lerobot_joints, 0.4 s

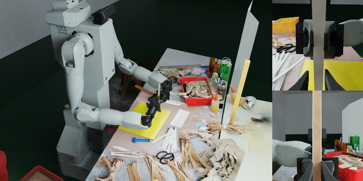R joints -4 -13 15 85 -36 12 74, 505 -7 209, 10 91 40, 100 -10 -2, 11. L joints 11 22 -23 -84 22 -3 76, 508 8 161, -8 -100 -3, -100 8 1, 22. Camera 884 -1516 1327, -28 78 -56, 94 34 0
{"right_j1.pos": -3.5, "right_j2.pos": -12.7, "right_j3.pos": 15.3, "right_j4.pos": 84.6, "right_j5.pos": -35.9, "right_j6.pos": 11.9, "right_j7.pos": 74.1, "right_grip.pos": 12, "left_j1.pos": 11.1, "left_j2.pos": 21.5, "left_j3.pos": -22.5, "left_j4.pos": -84.1, "left_j5.pos": 21.8, "left_j6.pos": -2.7, "left_j7.pos": 75.8, "left_grip.pos": 24}

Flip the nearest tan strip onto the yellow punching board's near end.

{"right_j1.pos": -0.3, "right_j2.pos": -23.0, "right_j3.pos": 16.7, "right_j4.pos": 97.5, "right_j5.pos": -23.2, "right_j6.pos": -0.6, "right_j7.pos": 65.9, "right_grip.pos": 0, "left_j1.pos": 14.1, "left_j2.pos": 29.1, "left_j3.pos": -25.4, "left_j4.pos": -92.0, "left_j5.pos": 7.5, "left_j6.pos": 5.7, "left_j7.pos": 70.1, "left_grip.pos": 25}
